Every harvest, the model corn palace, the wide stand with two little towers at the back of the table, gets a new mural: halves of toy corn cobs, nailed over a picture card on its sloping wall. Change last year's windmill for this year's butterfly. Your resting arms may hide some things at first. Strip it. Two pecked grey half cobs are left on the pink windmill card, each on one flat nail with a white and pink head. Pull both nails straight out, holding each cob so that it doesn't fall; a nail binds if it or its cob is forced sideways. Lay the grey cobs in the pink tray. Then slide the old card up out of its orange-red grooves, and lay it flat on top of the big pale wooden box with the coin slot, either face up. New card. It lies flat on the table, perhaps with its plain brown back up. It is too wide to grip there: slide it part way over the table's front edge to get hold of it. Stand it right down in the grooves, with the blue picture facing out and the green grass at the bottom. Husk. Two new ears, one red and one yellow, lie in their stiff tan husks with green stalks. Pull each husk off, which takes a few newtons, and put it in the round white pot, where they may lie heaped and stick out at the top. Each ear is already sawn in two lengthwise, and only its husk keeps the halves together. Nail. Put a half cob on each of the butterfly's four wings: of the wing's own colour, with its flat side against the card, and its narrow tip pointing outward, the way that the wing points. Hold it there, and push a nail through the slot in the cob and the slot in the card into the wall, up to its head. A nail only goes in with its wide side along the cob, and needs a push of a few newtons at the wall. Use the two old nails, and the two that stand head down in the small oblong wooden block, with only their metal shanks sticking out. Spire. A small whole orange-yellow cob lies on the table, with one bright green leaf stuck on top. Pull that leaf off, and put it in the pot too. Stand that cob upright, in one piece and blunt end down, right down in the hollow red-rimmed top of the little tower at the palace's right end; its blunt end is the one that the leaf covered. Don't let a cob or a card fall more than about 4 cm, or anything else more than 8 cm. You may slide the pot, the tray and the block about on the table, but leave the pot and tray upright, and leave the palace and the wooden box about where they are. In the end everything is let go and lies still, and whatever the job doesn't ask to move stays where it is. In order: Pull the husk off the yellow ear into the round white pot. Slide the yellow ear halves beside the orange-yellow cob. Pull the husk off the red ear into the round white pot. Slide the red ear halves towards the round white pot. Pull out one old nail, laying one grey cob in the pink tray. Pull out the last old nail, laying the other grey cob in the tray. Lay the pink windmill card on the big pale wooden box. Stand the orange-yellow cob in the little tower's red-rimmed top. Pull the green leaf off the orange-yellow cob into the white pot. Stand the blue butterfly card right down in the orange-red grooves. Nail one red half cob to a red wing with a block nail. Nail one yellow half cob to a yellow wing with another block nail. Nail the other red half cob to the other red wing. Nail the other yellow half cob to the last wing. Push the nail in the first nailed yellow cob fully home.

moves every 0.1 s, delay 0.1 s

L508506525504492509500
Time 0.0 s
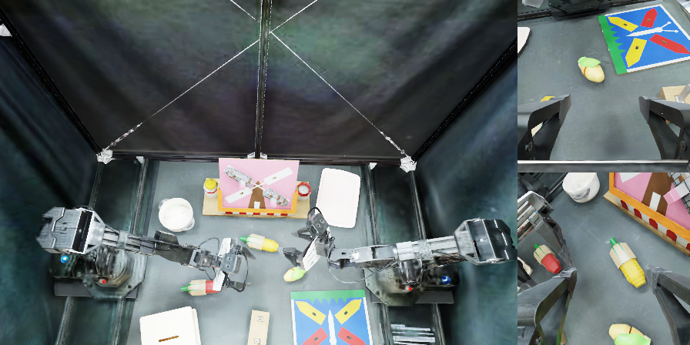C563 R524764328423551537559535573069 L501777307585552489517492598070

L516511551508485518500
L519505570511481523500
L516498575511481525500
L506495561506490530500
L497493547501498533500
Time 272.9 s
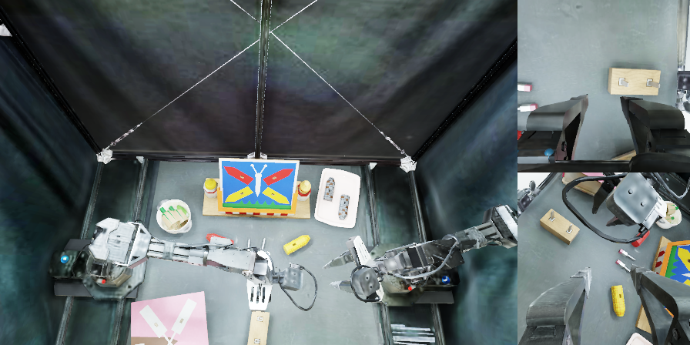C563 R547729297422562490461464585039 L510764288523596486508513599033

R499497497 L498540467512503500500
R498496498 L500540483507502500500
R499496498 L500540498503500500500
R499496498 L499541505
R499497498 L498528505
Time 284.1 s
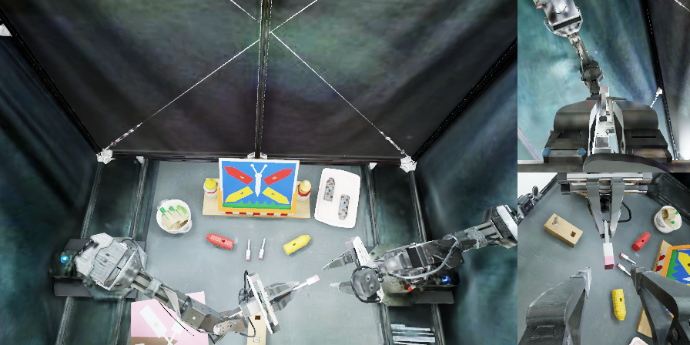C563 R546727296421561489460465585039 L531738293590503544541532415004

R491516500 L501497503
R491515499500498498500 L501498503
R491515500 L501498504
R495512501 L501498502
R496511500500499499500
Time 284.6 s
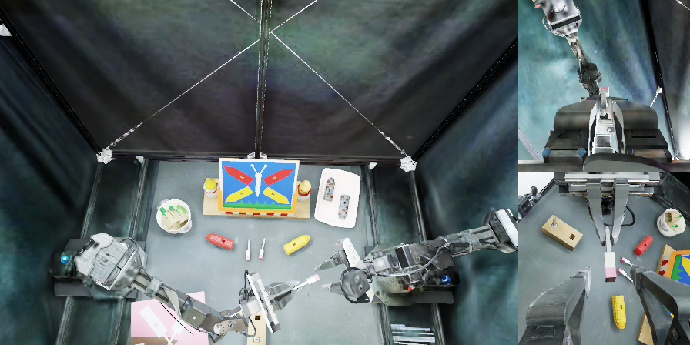C563 R542731296422561487459465584039 L531737293590502544541533415004

R496511499
R495512500
R495512501500499499500
R494512500
R497509501
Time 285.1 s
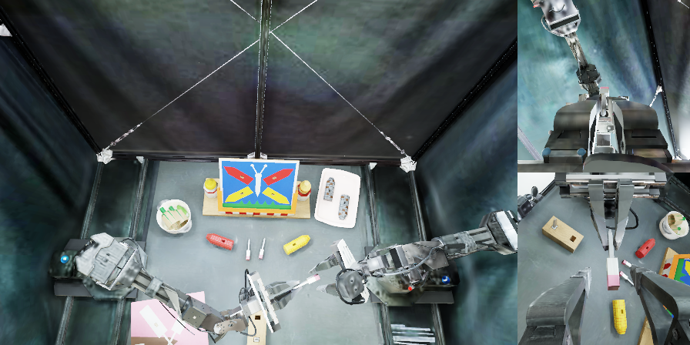C563 R539734295422560486457465583039 L531737294590502544541533415004

R499507501
R501506501
R501506501
R501505501
R501505501
R501506501
R501506502
R501506501
R501505501
R501505501
R501505501
R501506501
R501505501
R501505501
R501506501
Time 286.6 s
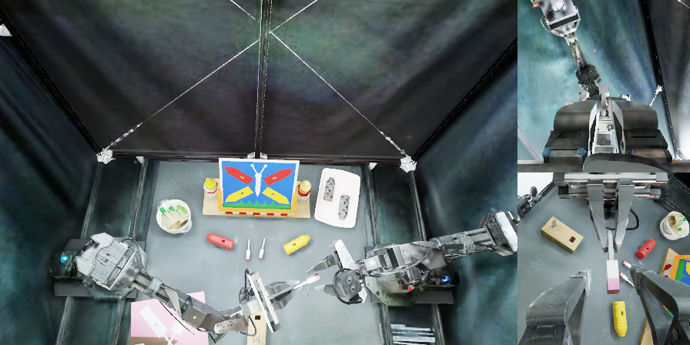C563 R538735295422561485457465583039 L531737294590501544541534415004

R501504501
R500502501
R501502501
hold
R500503500
R500502501
R500502501
R500502501
hold
hold
R500502501
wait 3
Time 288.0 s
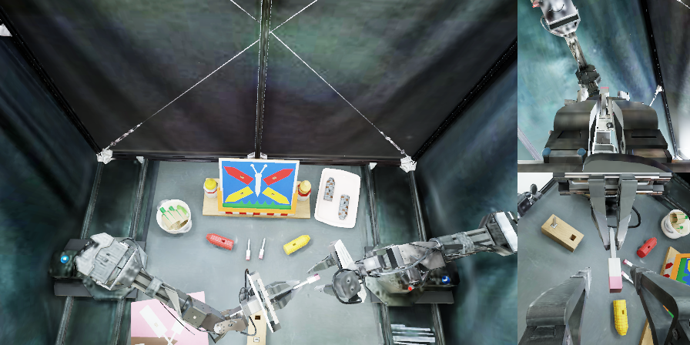C563 R538736296422561485457465583039 L531737294590501544541534415004

hold
R501494500500499501500
R502489502502499502500
R502490502
R501489501
R500490499
R500490500
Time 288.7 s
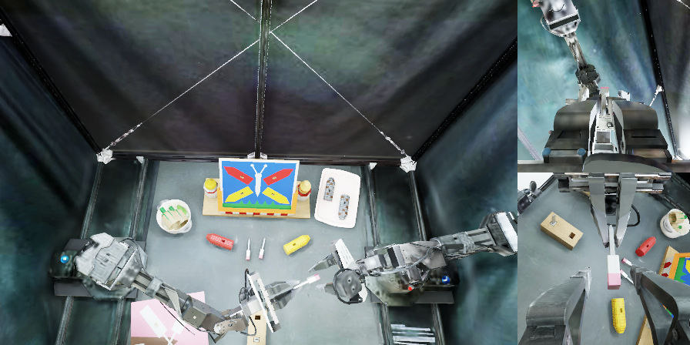C563 R539736296423562486456464583039 L531737294590501544541534415004

R500491499
R500492499
R500492499
R500492499
R500492499
R500492499
R500491499
R499492499
R500494499
R500496499
